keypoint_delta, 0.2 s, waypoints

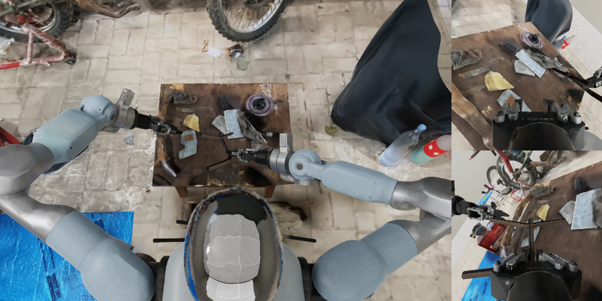R -9 1063 487, -78 50 38, 62 68 40, 12. L -198 1055 572, 71 69 14, 58 -46 -68, 41. Camera 1180, -2 91 42, 100 2 0

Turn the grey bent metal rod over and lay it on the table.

R513506506495471514475460500 L506496480522464518516487506
